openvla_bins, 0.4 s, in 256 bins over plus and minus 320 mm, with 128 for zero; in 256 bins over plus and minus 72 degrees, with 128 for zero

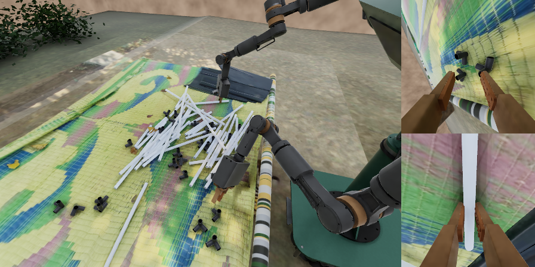R 125 -211 1272, -10 77 63, -13 -64 76, 10. L 55 214 654, -44 89 11, 51 14 85, 30. Camera 668, 0 -77 -64

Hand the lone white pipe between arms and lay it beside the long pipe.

155 106 113 128 128 128 17 128 128 128 128 128 128 108
